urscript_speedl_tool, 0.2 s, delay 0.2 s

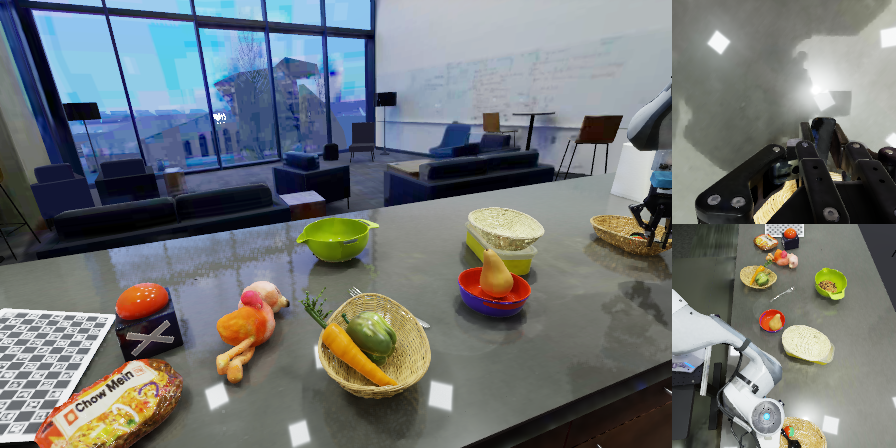R 760 351 720, -4 100 -8, -86 1 51, 19. Camera 421, -2 35 94, 100 5 0

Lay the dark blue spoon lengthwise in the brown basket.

speedl(in_tool([0.000, -0.024, -0.119, 0.02, 0.04, -0.09]), a=5)
rq_move(255)
